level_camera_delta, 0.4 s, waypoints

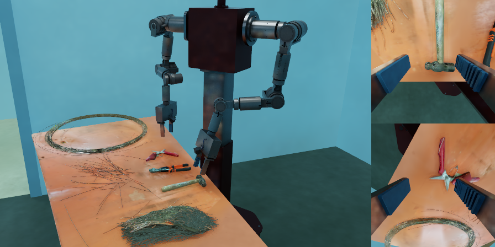R -105 720 1830, 0 100 -1, -51 -1 -86, 73. L 64 741 1439, -30 95 -10, -34 -1 94, 73. Base. Head -33 57. Camera 839, 0 34 94, 100 0 0

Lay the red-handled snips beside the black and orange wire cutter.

done
